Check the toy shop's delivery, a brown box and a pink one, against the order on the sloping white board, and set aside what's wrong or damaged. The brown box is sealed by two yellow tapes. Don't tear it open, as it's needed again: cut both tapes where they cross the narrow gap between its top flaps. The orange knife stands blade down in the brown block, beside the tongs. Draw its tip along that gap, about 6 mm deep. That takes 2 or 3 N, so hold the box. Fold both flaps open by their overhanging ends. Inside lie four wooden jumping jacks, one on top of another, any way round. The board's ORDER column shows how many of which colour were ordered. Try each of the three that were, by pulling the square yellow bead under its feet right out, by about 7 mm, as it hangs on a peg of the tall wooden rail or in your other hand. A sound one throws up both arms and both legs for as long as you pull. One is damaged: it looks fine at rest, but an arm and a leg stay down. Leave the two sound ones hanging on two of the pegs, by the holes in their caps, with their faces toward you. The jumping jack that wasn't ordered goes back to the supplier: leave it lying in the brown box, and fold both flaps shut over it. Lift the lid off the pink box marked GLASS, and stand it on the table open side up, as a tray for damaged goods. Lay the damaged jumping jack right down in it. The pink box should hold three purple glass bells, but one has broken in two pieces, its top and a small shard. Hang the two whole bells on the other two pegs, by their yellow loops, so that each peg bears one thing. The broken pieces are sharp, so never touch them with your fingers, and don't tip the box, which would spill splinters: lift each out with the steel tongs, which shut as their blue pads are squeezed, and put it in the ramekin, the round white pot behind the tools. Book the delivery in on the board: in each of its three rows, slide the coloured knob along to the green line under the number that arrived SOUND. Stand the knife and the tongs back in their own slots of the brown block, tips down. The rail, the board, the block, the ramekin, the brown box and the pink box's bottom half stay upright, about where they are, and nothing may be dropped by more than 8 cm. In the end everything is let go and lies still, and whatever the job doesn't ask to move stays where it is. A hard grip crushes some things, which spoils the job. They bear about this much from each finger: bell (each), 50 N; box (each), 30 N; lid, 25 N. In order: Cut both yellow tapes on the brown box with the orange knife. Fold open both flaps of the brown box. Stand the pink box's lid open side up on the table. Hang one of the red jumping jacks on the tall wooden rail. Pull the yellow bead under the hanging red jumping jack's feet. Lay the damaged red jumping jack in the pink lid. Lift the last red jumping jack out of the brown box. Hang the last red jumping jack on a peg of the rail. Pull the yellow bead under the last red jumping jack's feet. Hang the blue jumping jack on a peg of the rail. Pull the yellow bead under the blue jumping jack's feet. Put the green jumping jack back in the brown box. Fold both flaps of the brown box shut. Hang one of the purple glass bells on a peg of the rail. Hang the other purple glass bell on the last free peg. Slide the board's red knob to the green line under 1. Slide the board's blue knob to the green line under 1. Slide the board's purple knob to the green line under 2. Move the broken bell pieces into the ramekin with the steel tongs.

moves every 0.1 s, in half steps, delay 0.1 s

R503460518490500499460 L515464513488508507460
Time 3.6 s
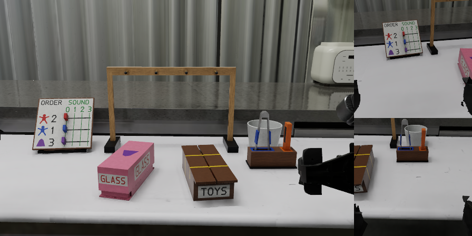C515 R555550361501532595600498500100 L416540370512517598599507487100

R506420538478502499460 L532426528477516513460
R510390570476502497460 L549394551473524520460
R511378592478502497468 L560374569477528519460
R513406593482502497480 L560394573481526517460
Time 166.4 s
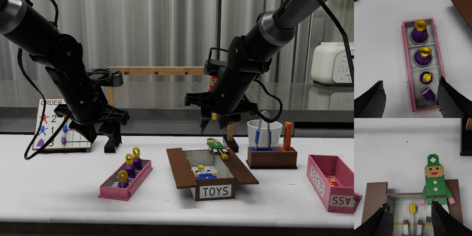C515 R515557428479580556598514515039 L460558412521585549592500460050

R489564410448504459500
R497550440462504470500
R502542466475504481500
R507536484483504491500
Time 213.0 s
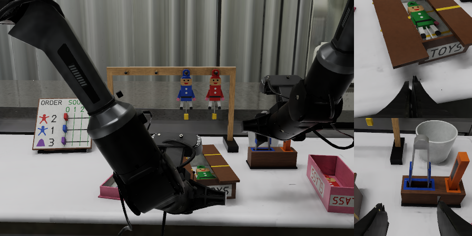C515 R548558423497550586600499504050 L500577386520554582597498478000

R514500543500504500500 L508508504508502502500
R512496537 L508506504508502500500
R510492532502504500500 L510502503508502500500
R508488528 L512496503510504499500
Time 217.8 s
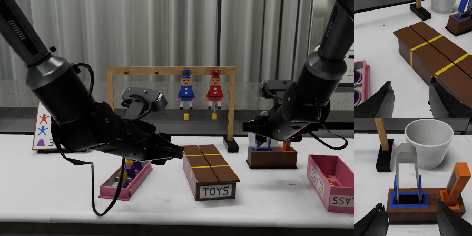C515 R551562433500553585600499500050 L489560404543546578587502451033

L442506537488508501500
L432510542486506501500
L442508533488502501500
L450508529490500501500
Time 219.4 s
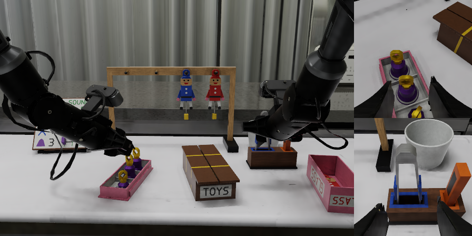C515 R551562433500552585600499500050 L468563417547557567581502442033

L491496511498492496500
L491494511498492496500
L491494511498492496500
L492496508498492496500
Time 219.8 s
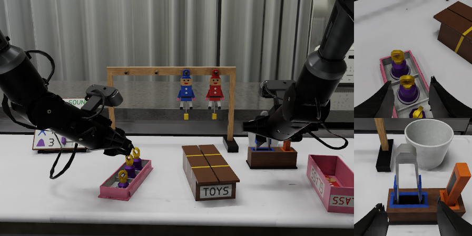C515 R551562433500552585600499500050 L468563417547557567581502442033

L494498504498494496500
L496498502
hold
hold
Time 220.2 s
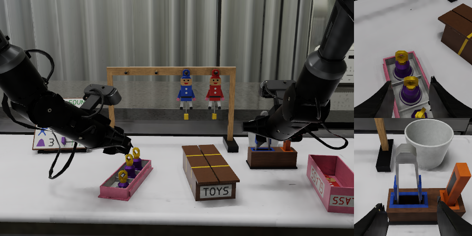C515 R551562433500552585600499500050 L467563418546557568583500444033

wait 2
L506512508
L511524517
L511524515
L513528515
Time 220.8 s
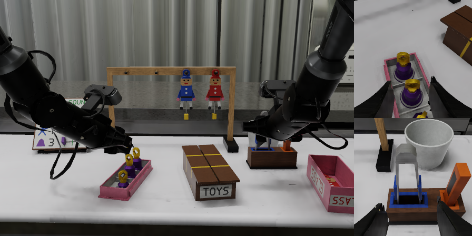C515 R551562433500552585600499500050 L467564419545557568584499445033

L515524515
L515524515502504500500
L513518511
L513516509
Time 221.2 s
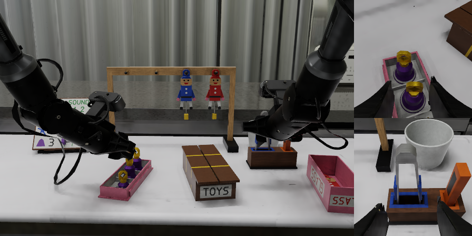C515 R551562433500552585600499500050 L468568422545558568584499446033

L512514507504506502500
L513516509504506502500
L513516509504506502500
L515516509504506502500
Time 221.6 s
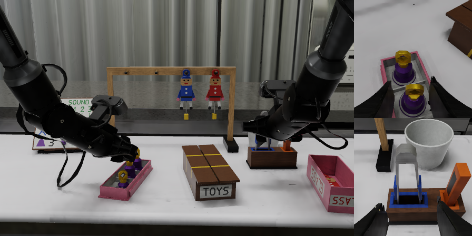C515 R551562433500552585600499500050 L469570423545558568584499445033

L512512505504506500500
L510508503
L508504502
L508502500
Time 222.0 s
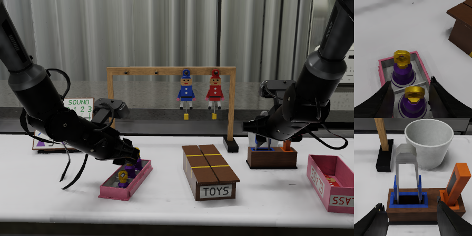C515 R551562433500552585600499500050 L470571424546558568583499445033

L508502500
L508502500
L506502500
hold
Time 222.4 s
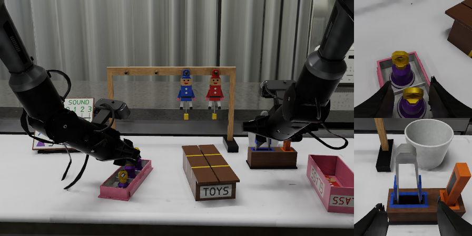C515 R551562433500552585600499500050 L471572424546557568583499444033

hold
hold
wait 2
L500500500500500502495
L500500500500500502495
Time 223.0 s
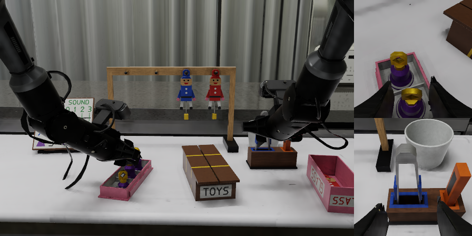C515 R551562433500552585600499500050 L471572424547557568582499443033

L498500500498500500490
L498500500498498500490
L498502498498498500490
L498502498498498500490
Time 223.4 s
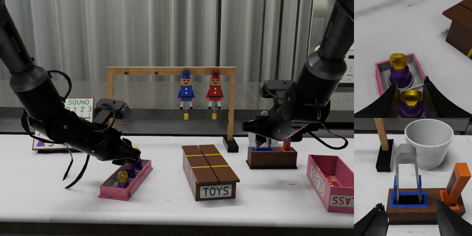C515 R551562433500552585600499500050 L471571424547557568582500443020

L496502498498498500491
L496502498498498500495
L498502498498498500495
L498502498498500500495
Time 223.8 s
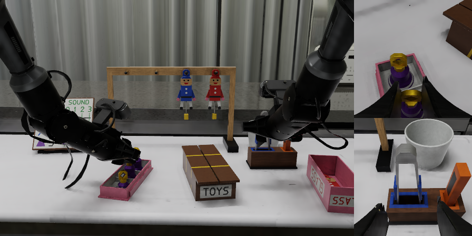C515 R551562433500552585600499500050 L471571424547557568582500443019

L498502498498500502505
L498476498
L500450496
L500422498502500498500
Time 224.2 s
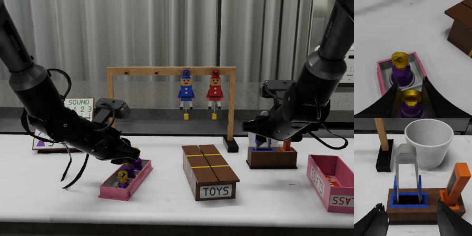C515 R551562433500552585600499500050 L470570424545559567583500444019

L504402502508502496500
L512378507508498494500
L519362511506494494500
L528362533504482496500
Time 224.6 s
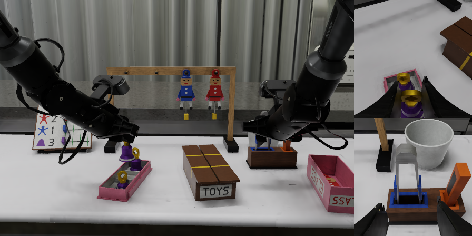C515 R551562433500552585600499500050 L470557424545558568584499446019

L537376546500476500500
L530416536500480502500
L526442543502474502500
L529460554506472506500
